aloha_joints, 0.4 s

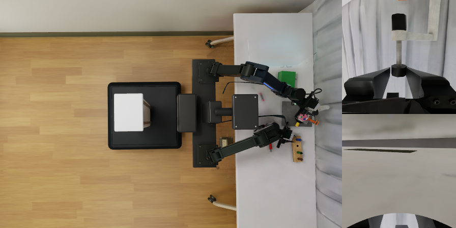R joints 24 158 68 81 44 8, 523 -152 56, 93 -35 -9, 36 93 0, 32. L joints -21 118 74 33 15 2, 545 6 284, 81 -56 -18, 57 82 0, 30. Camera -266 -50 1983, 2 2 -100, 100 1 2
[-0.363, 2.065, 1.289, 0.584, 0.262, 0.039, 0.35, 0.412, 2.751, 1.181, 1.405, 0.773, 0.132, 0.37]

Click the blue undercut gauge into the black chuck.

[-0.363, 2.065, 1.289, 0.584, 0.262, 0.039, 0.19, 0.413, 2.755, 1.204, 1.376, 0.756, 0.139, 0.38]
